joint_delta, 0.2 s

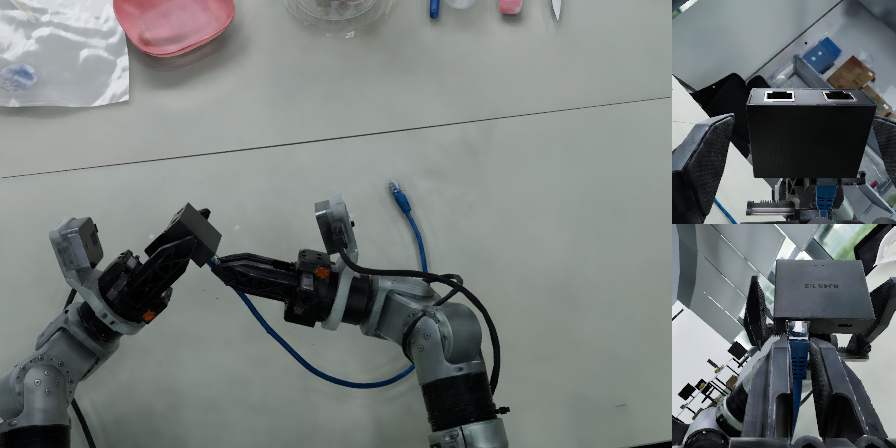R joints -43 -15 1 22 53 48 57, 331 13 146, 24 95 20, 68 -2 -74, 10. L joints -39 15 10 28 -57 38 -58, 365 40 157, 46 -76 45, -68 2 73, 77. Camera 79 -61 758, 43 -4 -90, -8 -100 1

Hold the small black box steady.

R500500500500500500500490 L500496498498501498504467
